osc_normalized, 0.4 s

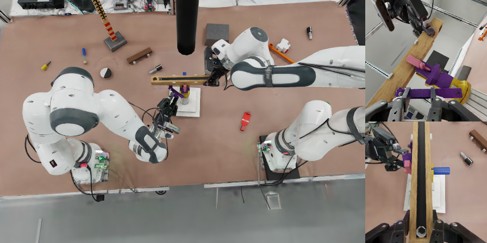R 294 -127 278, 2 41 -91, 100 -3 0, 34. L 246 32 215, 84 -49 22, -7 -51 -86, 34. Camera -177 11 1164, 29 -1 -96, -6 -100 0

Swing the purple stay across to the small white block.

[0.000, 0.000, 0.000, 0.000, 0.000, 0.000, 0.99, 0.010, -0.006, -0.002, -0.012, -0.026, 0.022, 1.00]
